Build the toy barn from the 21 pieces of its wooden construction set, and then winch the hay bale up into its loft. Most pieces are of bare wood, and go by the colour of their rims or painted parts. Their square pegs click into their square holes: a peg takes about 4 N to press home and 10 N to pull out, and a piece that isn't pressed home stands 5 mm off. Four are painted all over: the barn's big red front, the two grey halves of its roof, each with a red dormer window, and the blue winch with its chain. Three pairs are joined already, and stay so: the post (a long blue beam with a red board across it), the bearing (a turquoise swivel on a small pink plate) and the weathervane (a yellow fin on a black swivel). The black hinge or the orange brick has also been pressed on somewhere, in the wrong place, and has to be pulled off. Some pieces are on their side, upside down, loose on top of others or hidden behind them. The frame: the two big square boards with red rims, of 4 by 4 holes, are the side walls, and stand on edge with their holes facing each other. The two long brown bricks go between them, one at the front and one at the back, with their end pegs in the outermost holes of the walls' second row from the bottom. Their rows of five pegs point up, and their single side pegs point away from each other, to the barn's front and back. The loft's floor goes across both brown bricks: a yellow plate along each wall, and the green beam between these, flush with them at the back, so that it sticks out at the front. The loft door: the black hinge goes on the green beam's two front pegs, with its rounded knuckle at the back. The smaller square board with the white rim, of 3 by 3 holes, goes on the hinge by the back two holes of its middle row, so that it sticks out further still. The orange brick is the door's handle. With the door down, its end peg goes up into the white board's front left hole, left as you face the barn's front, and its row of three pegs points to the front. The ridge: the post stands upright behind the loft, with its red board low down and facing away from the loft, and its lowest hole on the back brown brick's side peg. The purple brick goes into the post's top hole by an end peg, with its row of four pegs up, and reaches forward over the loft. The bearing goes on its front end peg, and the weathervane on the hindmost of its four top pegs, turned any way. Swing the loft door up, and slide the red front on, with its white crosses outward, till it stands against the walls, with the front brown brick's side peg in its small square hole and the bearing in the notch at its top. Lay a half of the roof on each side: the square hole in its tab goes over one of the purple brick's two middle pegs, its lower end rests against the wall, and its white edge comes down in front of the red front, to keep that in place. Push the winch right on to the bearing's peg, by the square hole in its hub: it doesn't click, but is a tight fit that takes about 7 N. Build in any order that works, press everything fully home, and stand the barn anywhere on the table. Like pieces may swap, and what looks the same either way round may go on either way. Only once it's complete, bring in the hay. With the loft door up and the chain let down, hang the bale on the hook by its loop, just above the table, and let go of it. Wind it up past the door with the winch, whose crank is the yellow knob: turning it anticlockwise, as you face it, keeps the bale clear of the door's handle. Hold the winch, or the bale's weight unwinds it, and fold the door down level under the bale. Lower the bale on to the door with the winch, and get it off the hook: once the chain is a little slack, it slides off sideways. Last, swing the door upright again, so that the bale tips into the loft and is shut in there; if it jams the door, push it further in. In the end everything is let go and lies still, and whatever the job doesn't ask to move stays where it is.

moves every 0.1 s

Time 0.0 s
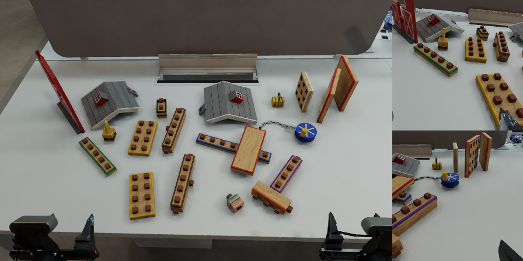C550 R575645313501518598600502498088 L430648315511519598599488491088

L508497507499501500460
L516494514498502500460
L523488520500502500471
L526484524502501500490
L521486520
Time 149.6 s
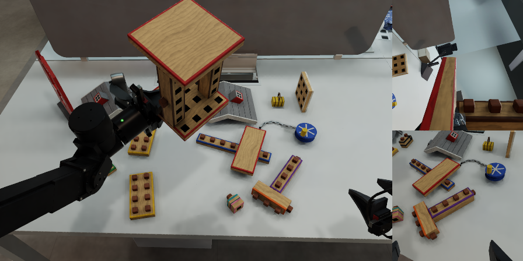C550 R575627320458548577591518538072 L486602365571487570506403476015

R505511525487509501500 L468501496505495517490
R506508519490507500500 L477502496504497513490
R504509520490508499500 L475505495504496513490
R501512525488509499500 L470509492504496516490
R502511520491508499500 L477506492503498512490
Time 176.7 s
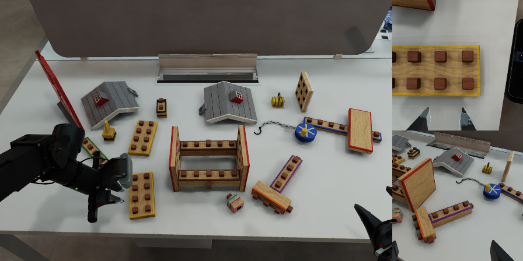C550 R574623311457532584589501546074 L449662331552585507514499401026

L500501495
L500501498
hold
hold
hold
L502504500499499500540
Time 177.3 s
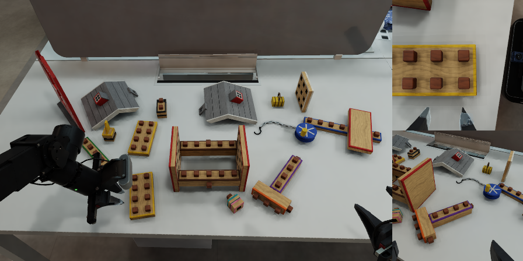C550 R574623311457532584589501546074 L449662330552585506514498401034

L504506500499499500540
L505507501500499500526
L505506502501500500507
L504507502
L504507502
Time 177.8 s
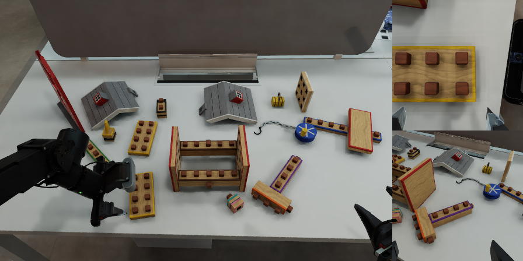C550 R574623311457532584589501546074 L450666330552585505514497401067

L504505502
L502502502
L501500502
hold
hold
hold
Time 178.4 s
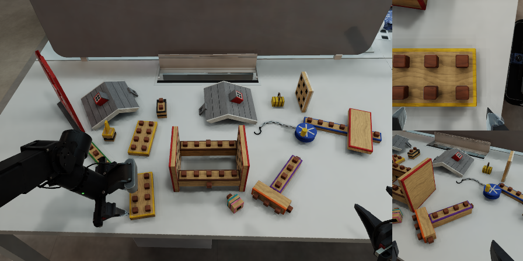C550 R574623311457532584589501546074 L451666330552585505514497401067

L503505502
L505510502
L505511502500499501500
L504509503
L503507503
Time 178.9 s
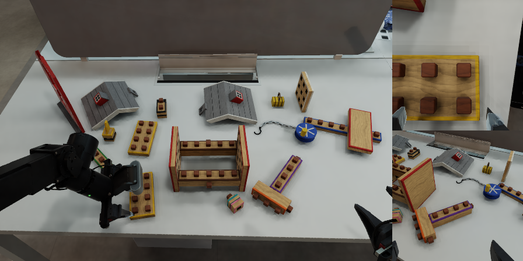C550 R574623311457532584589501546074 L454670331553585506515497401067

L502508502
L502508502
L502508502
L500505502
L499502502
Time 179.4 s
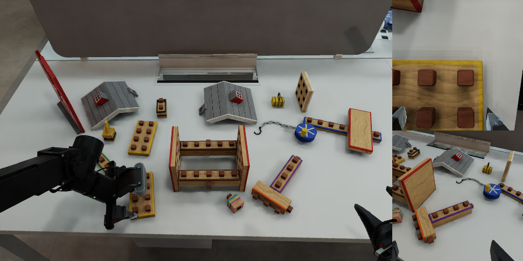C550 R574623311457532584589501546074 L455673331552585506515497401067

L498501501
L498501501
L498501501
L498501501
hold
L500501500500500500460
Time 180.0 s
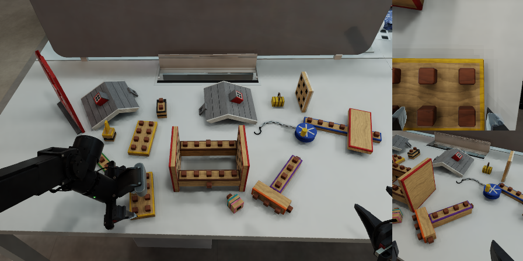C550 R574623311457532584589501546074 L455673331552585506515498401060

L500500500500500500460
L500500500500500500460
L500500500500500500460
L500500500500500500460
L500500500500500500460
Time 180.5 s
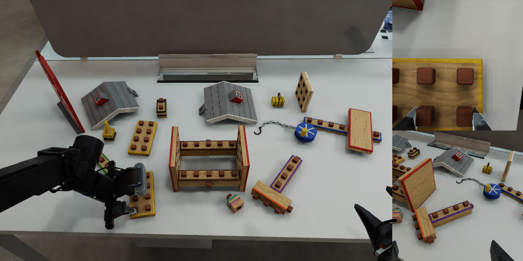C550 R574623311457532584589501546074 L455673331552585506515498401045

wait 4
L500488501
L500475503
L503458507
L504447508
L505442506
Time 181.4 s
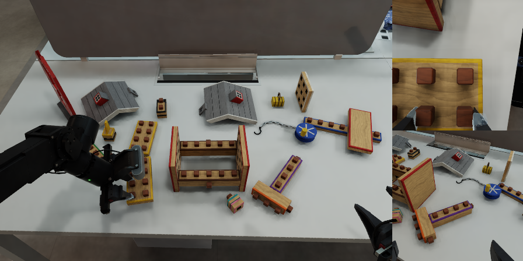C550 R574623311457532584589501546074 L456657335551586507515499401045

L506441504499501500490
L507442501
L509442499499501500490
L517460503498502500490
L526476508497503500490
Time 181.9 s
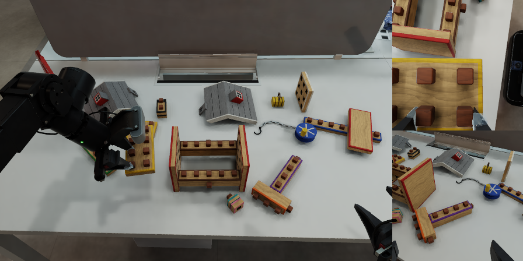C550 R574623311457532584589501546074 L462632339551586506512500401045

L528487511497503500490
L530493512499503500490
L532498513500503500490
L534502515500503500490
L522500509
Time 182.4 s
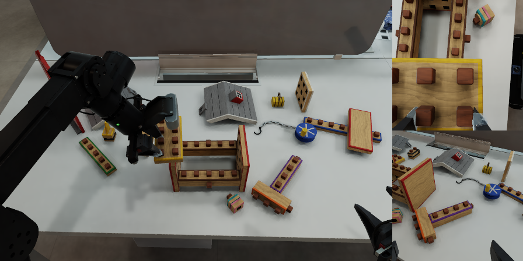C550 R574623311457532584589501546074 L477631345551586502506498400045

L522501507500501499490
L528501508500502499490
L535504510
L525502504
L523503503500501499490
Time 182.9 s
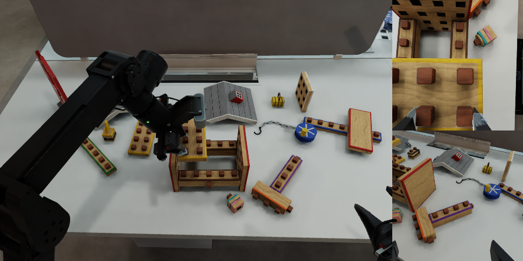C550 R574623311457532584589501546074 L490634348551586499503497400045

L528504505501502499490
L535509506501503499490
L525505502
L520509501
L520514503
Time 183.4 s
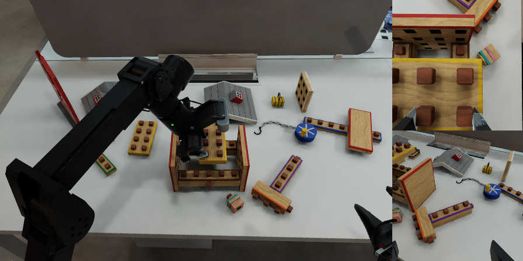C550 R574623311457532584589501546074 L501639349551586497500497400045

L522518504501501499490
L520515502
L513512502
L508509503502500498490
L505508503
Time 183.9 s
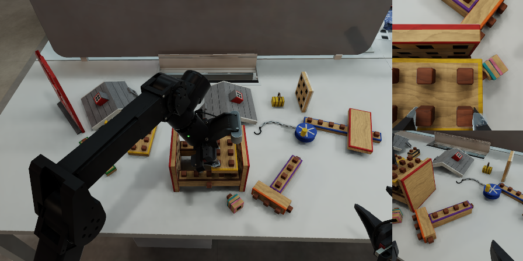C550 R574623311457532584589501546074 L508649348551586495498496400045

L505504503503500498490
L504501503503500498490
L504499503503500498490
L504498502
L505498501
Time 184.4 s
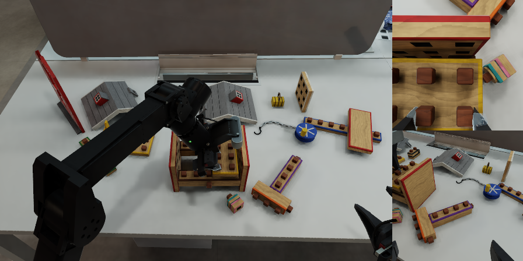C550 R574623311457532584589501546074 L509653349551586496498496400045

L504497502
L503494502
L502494502
L501493501
L501493501
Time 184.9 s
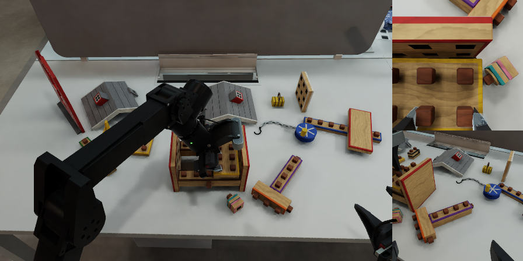C550 R574623311457532584589501546074 L509654349551586497498497400045

L501493501
L501493501
L501494501
L501496501
L501498501
